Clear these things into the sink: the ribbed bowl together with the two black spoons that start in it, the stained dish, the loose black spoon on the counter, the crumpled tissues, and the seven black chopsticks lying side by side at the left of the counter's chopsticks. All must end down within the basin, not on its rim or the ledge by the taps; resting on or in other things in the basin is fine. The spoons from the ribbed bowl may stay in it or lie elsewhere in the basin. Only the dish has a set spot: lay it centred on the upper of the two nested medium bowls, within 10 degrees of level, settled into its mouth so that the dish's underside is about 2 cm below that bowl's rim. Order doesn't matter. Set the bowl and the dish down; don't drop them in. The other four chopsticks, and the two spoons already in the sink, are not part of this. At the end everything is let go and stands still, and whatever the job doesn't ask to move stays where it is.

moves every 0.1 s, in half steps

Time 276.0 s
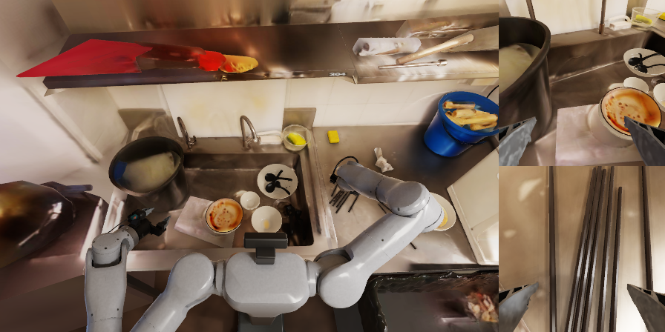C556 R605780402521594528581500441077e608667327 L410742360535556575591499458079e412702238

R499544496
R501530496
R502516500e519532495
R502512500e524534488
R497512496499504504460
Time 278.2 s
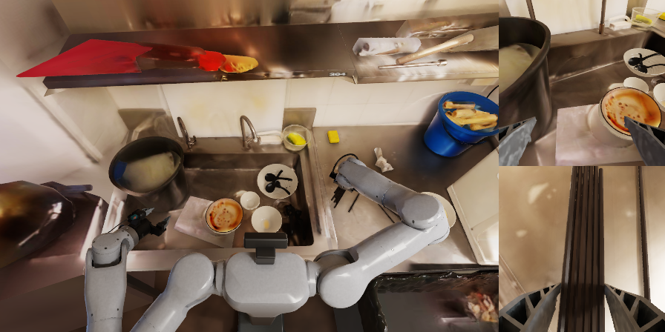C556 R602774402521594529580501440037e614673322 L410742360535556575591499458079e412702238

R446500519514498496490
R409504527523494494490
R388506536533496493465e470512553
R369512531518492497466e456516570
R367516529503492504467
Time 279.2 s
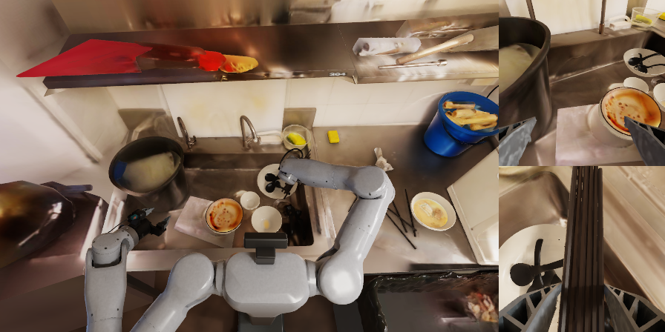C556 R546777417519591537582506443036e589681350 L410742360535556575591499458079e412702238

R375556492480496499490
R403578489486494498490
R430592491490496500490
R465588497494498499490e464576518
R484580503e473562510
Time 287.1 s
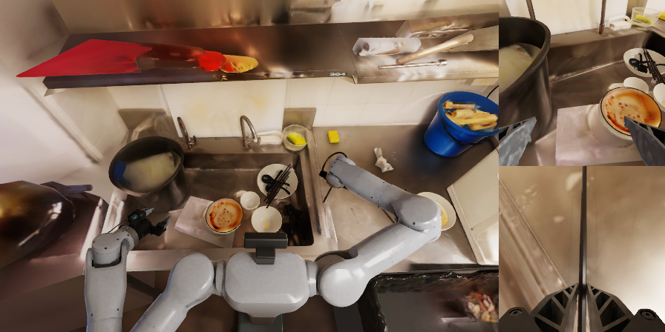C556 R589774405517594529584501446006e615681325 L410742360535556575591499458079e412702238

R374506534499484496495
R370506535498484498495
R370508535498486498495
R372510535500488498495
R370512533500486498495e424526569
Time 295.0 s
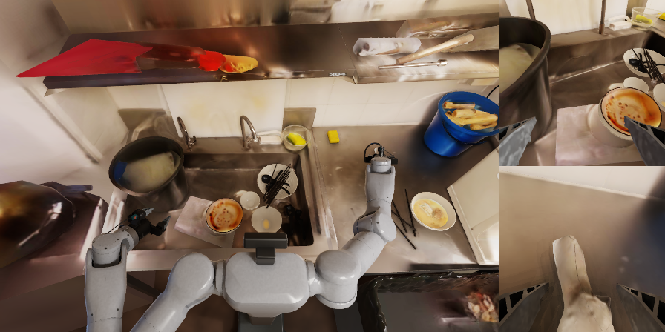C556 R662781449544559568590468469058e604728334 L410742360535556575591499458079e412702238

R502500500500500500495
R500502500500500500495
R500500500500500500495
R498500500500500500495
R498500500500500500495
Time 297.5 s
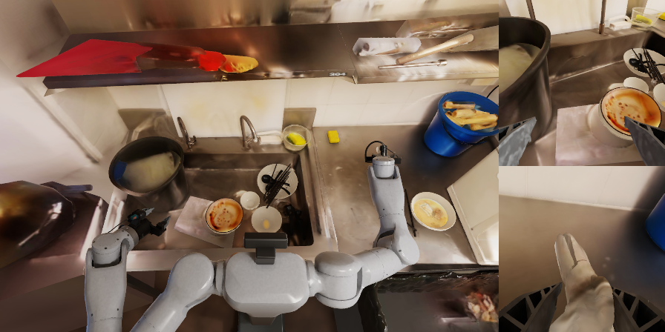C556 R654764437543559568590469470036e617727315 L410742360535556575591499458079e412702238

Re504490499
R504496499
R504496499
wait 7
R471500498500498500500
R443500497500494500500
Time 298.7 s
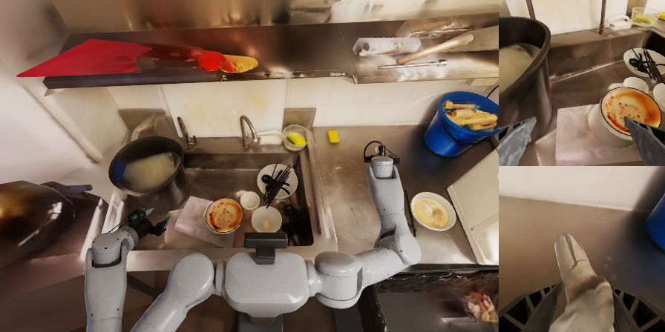C556 R651763437543558569590468470036e617726314 L410742360535556575591499458079e412702238

R402504495498488500500
R383504492498486500500
R368504495500482500500e504502487
R363506493500482500500e503498495
R367502493500482498500
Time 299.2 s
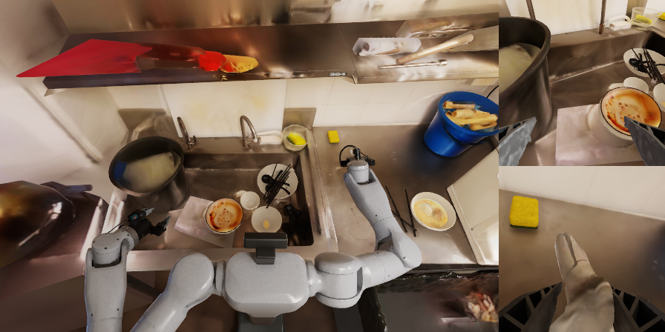C556 R621763436535558573593468481036e617728312 L410742360535556575591499458079e412702238

R366496497500482500500
R359506494498482502500
R357506494498482502500e484512525
R359508494498482502500e482506529
R364496499502480500500
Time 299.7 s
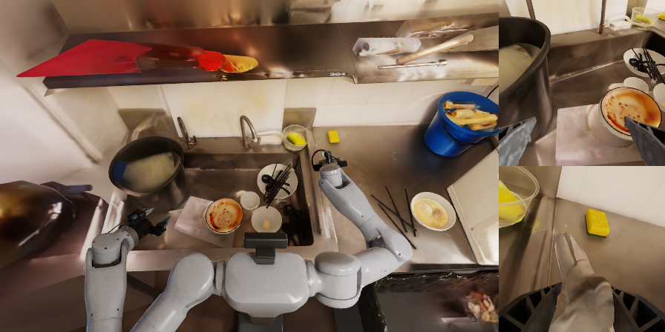C556 R588763434524559577595468495036e613732317 L410742360535556575591499458079e412702238

R360500498502480502500
R358508496500482502500
R356512499500480502500e461510549
R356512499500480502500e462500553
R365508501502480500500
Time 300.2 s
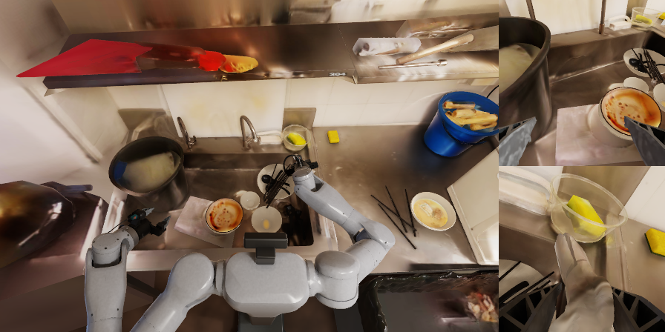C556 R554766433511559580594468510036e603736328 L410742360535556575591499458079e412702238

R361514502500480500500
R360522500500480500500
R358522498500480502500e441498552
R360524498498480502500e442490554
R367516503502480500500
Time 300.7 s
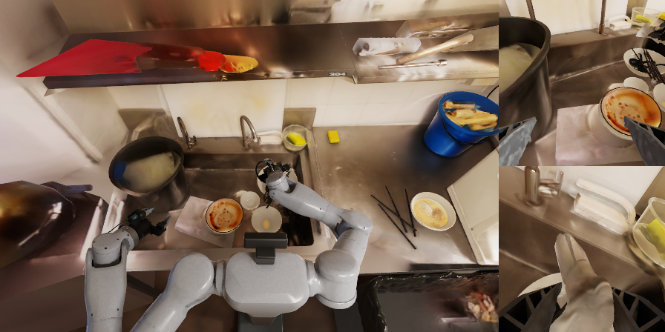C556 R521772433498559581591468526036e588739339 L410742360535556575591499458079e412702238

R363522502502480500500
R360528500500480500500
R369540507500482502500e419494535
R383554513500484502500e418494531
R414570522500490498500
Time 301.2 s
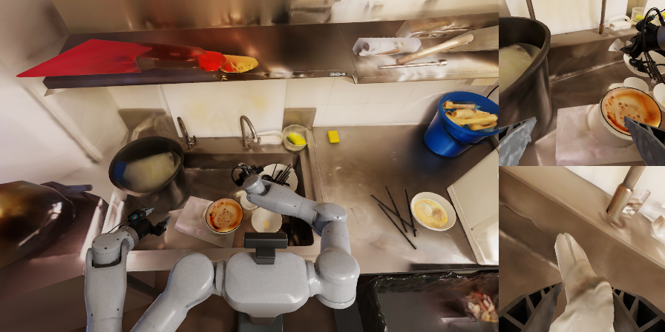C556 R491784436486559580587469539036e569739347 L410742360535556575591499458079e412702238

R433584527
R452590528
R459590525
R470578517
R477564510
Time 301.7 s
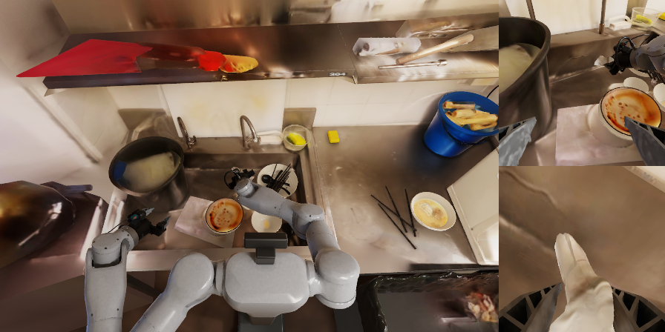C556 R482804444485559580586469539036e551741347 L410742360535556575591499458079e412702238

R485550504
R488544500
R491526497500498500524
R493512495500498500524
R495504497500498500514
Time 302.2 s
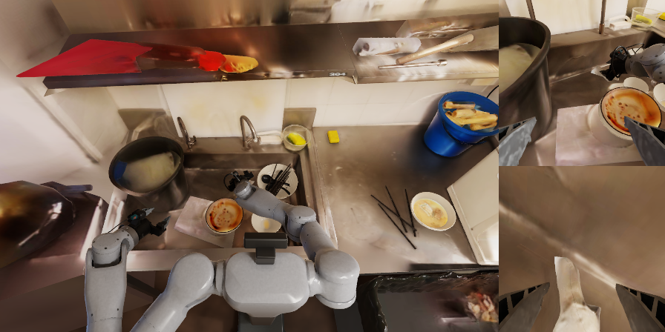C556 R480811445485558580586468540058e544742346 L410742360535556575591499458079e412702238

R495502495
R495502495
R497504496
R500504498
R497504496
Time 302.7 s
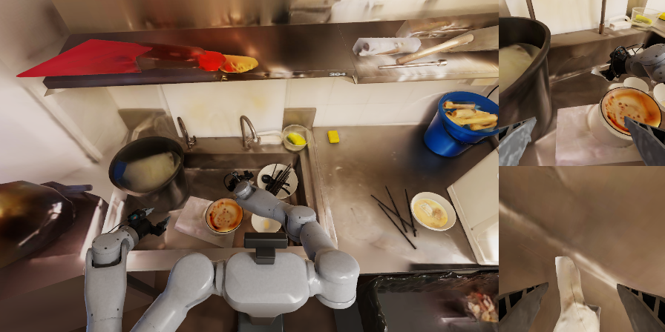C556 R480811445485558580586468540060e545742346 L410742360535556575591499458079e412702238

R495502497
R495502497
R495502497
R495502497
R495502497
R497502496
R497502496
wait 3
R504482475
R509464452
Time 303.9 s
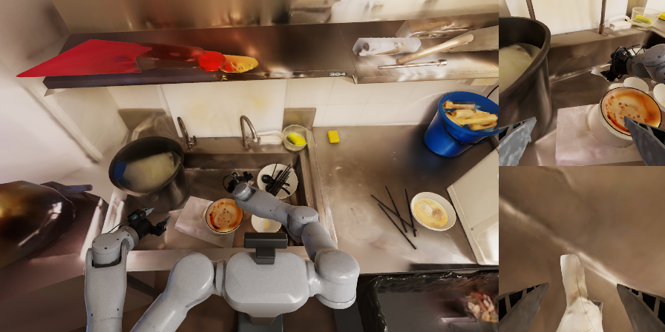C556 R479809441485558580586468540060e549742346 L410742360535556575591499458079e412702238

R519444440
R530428436
R532406436
R537392437
R534394446
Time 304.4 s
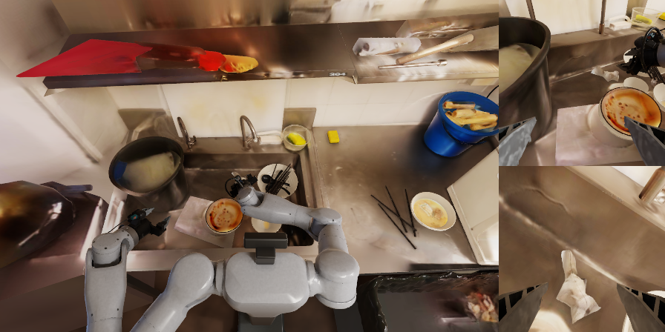C556 R486787424485559579586468540060e568744344 L410742360535556575591499458079e412702238

R531406453
R523432466
R517450477
R510476488e513486506
R506492497e507486507
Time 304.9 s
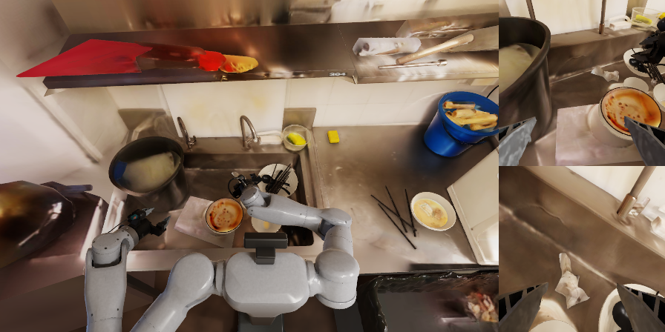C556 R490774416484559579586469541060e575742343 L410742360535556575591499458079e412702238

R505496505
R503496504
R502498502
hold
hold
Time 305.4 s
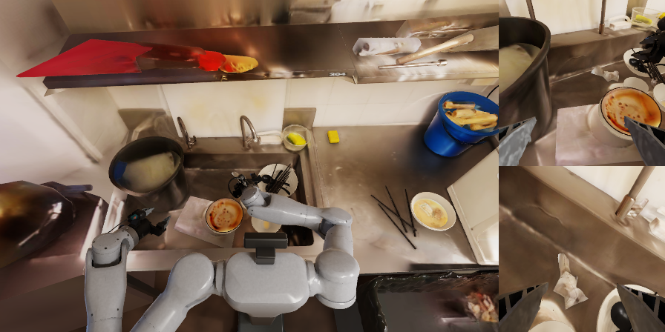C556 R490773417484559579586468541060e576742343 L410742360535556575591499458079e412702238

hold
hold
hold
hold
hold
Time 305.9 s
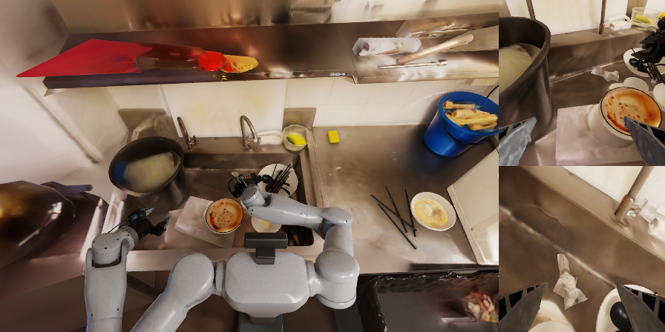C556 R490773417484559580586468540060e576742344 L410742360535556575591499458079e412702238

hold
hold
hold
hold
hold
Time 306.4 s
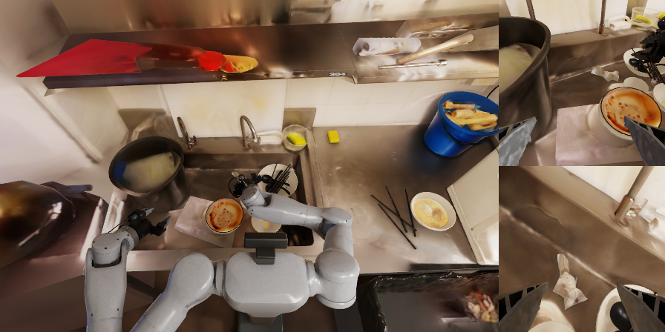C556 R490773417484559580586468540060e576742344 L410742360535556575591499458079e412702238

done
